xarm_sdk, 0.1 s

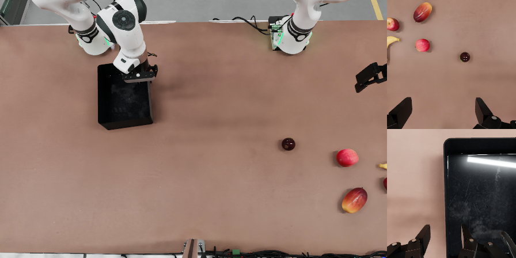R 302 -213 160, 2 -5 -100, 15 -99 5, 50. L 538 497 512, 0 6 -100, 2 -100 -6, 89. Camera 846 30 1064, -33 -2 -94, -1 100 -2
right.set_servo_cartesian([301.8, -212.6, 159.9, 177.2, -0.5, 8.8])
right.set_gripper_position(471)
left.set_servo_cartesian([538.3, 497.2, 511.8, -176.7, 0.2, 1.3])
left.set_gripper_position(847)

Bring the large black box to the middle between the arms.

right.set_servo_cartesian([299.1, -213.6, 132.4, 177.2, -0.3, 8.8])
right.set_gripper_position(477)
